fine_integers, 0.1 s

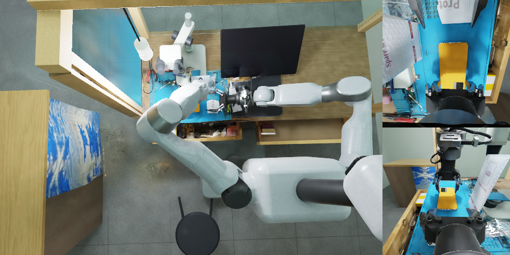R 393 264 45, 2 90 -43, 100 -1 2, 89. L 382 411 15, -1 29 -96, -100 0 1, 75. Camera 144 357 1164, 10 0 -100, -3 -100 0
39296,26361,4525,-15340,-15383,-9887,8940,38163,41081,1535,-20632,20736,3145,7502

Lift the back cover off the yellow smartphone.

38033,27761,4086,-15254,-15320,-9734,8940,38174,41070,1536,-20621,20751,3130,7110
